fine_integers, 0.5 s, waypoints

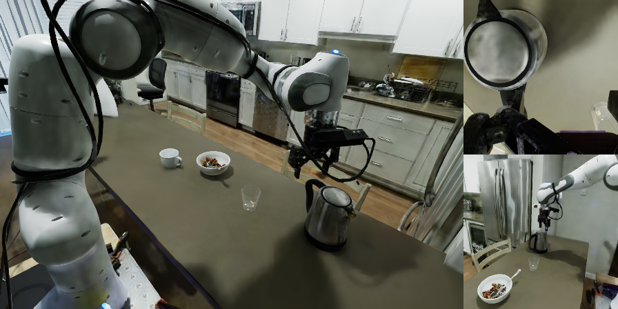R 586 -239 241, 1 -5 -100, -83 55 -4, 87. Camera -9 -469 641, 63 60 -49, 70 -71 3
58624,-23931,24126,14768,-27507,780,8709

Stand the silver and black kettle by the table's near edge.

65149,-25178,21679,18393,-25496,-95,8709
